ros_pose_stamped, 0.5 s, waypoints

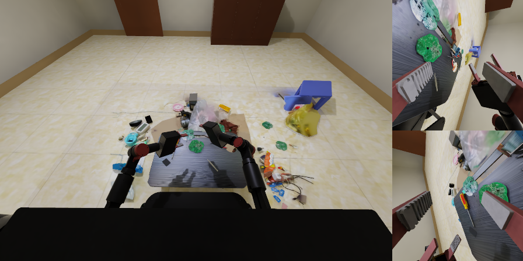R 616 -48 205, 67 47 -57, -37 -46 -81, 70. L 553 79 194, 56 -66 -50, 32 -38 87, 70. Base. Camera 109 0 861, 61 0 -79, 0 -100 0
right_pose: {position: {x: 0.6165, y: -0.0478, z: 0.2051}, orientation: {x: -0.818, y: 0.343, z: -0.248, w: 0.390}}
right_gripper: {position: 0.0700}
left_pose: {position: {x: 0.5531, y: 0.0785, z: 0.1939}, orientation: {x: 0.812, y: 0.298, z: 0.173, w: 0.471}}
left_gripper: {position: 0.0700}
base: {forward: 0.0000, left: 0.0000, turn_left: 0.000}

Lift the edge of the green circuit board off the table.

right_pose: {position: {x: 0.6229, y: -0.0420, z: 0.1029}, orientation: {x: -0.819, y: 0.342, z: -0.247, w: 0.389}}
left_pose: {position: {x: 0.5553, y: 0.0755, z: 0.0925}, orientation: {x: 0.813, y: 0.298, z: 0.172, w: 0.469}}
base: {forward: -0.0003, left: 0.0000, turn_left: 0.000}
